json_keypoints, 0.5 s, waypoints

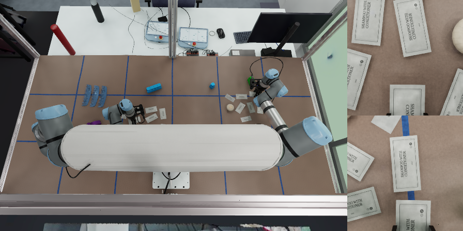R 591 -687 51, 0 0 -100, 99 -11 0, 45. L 365 291 47, 0 -1 -100, -95 -30 0, 45. Camera -160 4 1564, 35 -1 -94, -1 -100 1
{"right": {"points": [591.2, -687.4, 171.5, 558.8, -683.2, 51.5, 623.6, -690.4, 51.4]}, "left": {"points": [365.2, 292.0, 166.6, 334.1, 281.1, 46.7, 396.5, 300.7, 46.5]}}

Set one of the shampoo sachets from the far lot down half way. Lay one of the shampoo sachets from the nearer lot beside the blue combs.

{"right": {"points": [556.0, -502.4, 179.3, 538.1, -489.5, 59.3, 574.2, -514.5, 59.3]}, "left": {"points": [433.1, 353.6, 166.4, 416.7, 339.1, 46.4, 450.3, 367.7, 46.5]}}
